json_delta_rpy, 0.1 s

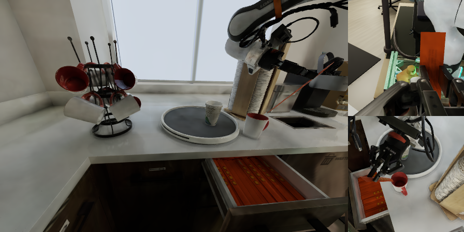R 342 -128 308, -93 -6 -35, -7 100 3, 20. Camera 271 494 326, 74 -53 -41, -57 -82 3

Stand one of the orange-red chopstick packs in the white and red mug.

{"arm": {"position": {"x": -0.2, "y": 0.6, "z": -0.6}, "grip": 0.00}}
